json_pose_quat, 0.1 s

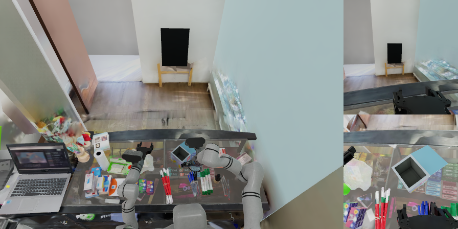R 391 -29 136, 31 20 -93, 19 -97 -14, 62. L 524 224 153, 94 -15 -29, -15 -99 2, 62. Camera -98 77 1091, 68 -1 -73, -1 -100 0
{"right": {"position": [0.391, -0.029, 0.136], "rotation": [0.086, -0.979, -0.082, -0.167], "gripper": 0.062}, "left": {"position": [0.524, 0.224, 0.153], "rotation": [0.053, 0.802, -0.056, 0.592], "gripper": 0.062}}

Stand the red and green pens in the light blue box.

{"right": {"position": [0.387, -0.008, 0.132], "rotation": [0.086, -0.982, -0.080, -0.150]}}
